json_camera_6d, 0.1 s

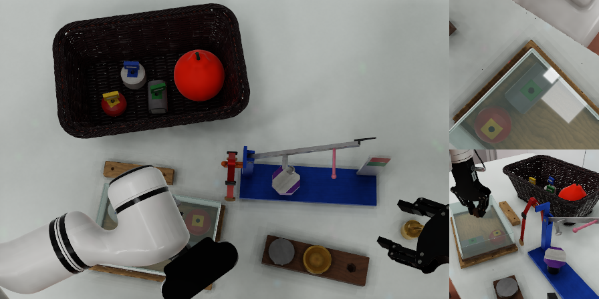R 231 101 861, -65 -19 73, 53 -81 25, 51. L -105 116 956, -8 18 98, -81 55 -17, 20. Camera 1025, 0 -29 -96
{"right": {"position": [0.231, 0.101, 0.861], "rotation": [-0.547, -0.548, -0.632, 0.525, -0.813, 0.251], "gripper": 0.051}, "left": {"position": [-0.105, 0.116, 0.956], "rotation": [0.575, 0.812, -0.099, -0.814, 0.555, -0.172], "gripper": 0.020}}

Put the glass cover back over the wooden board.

{"right": {"position": [0.231, 0.102, 0.861], "rotation": [-0.548, -0.548, -0.632, 0.524, -0.814, 0.250], "gripper": 0.052}, "left": {"position": [-0.105, 0.119, 0.961], "rotation": [0.574, 0.813, -0.101, -0.814, 0.554, -0.172], "gripper": 0.050}}
